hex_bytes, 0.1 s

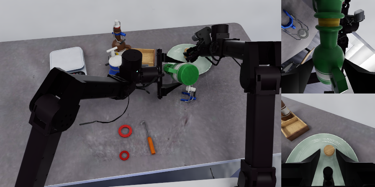R 215 671 746, -49 62 61, 77 0 63, 45. L 137 557 512, 99 6 14, -3 -79 61, 70. Camera 717, 0 80 60, 100 0 0

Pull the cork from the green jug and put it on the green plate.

80080080080080080079F7F07698008317FA9CFAC3
